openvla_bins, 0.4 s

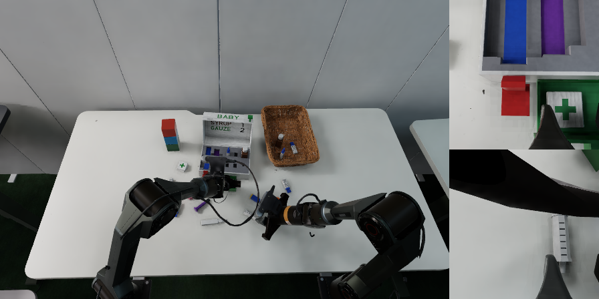R 127 224 939, -52 21 83, 49 -73 48, 36. L -25 117 1027, 3 4 100, 100 7 -4, 39. Camera 963, 1 -55 -84

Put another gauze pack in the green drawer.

128 128 128 128 128 128 94 105 121 96 119 127 135 101
